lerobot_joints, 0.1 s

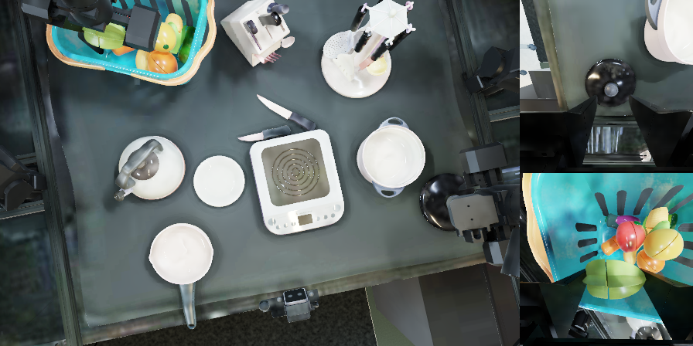R joints 45 104 89 -80 -8 -29, -201 -218 118, -6 -16 -99, 43 88 -17, 71. L joints 50 87 60 -63 0 60, 216 331 71, 0 0 -100, -100 1 0, 47. Camera 125 -28 702, -7 2 -100, 22 97 0
{"right_j1.pos": 44.7, "right_j2.pos": 104.0, "right_j3.pos": 88.7, "right_j4.pos": -80.1, "right_j5.pos": -8.1, "right_j6.pos": -28.9, "right_grip.pos": 82, "left_j1.pos": 50.5, "left_j2.pos": 87.3, "left_j3.pos": 60.0, "left_j4.pos": -63.0, "left_j5.pos": 0.1, "left_j6.pos": 59.8, "left_grip.pos": 55}

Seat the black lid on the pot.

{"right_j1.pos": 44.8, "right_j2.pos": 104.2, "right_j3.pos": 89.0, "right_j4.pos": -80.2, "right_j5.pos": -8.1, "right_j6.pos": -28.9, "right_grip.pos": 72, "left_j1.pos": 50.5, "left_j2.pos": 87.6, "left_j3.pos": 59.0, "left_j4.pos": -61.7, "left_j5.pos": 0.0, "left_j6.pos": 59.8, "left_grip.pos": 56}
